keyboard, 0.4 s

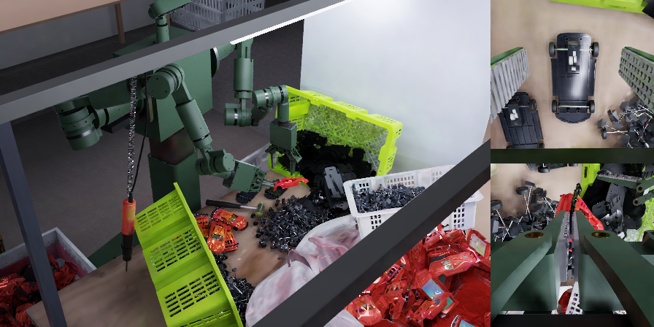R 88 1157 1565, 64 57 52, 33 -81 49, 3. L 147 1214 1734, 4 100 7, 83 0 -56, 74. Camera 1292, 0 56 83, 100 0 0

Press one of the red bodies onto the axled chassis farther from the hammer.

R> a79 f39 w89 i21 e7 j6 x3 L> z2
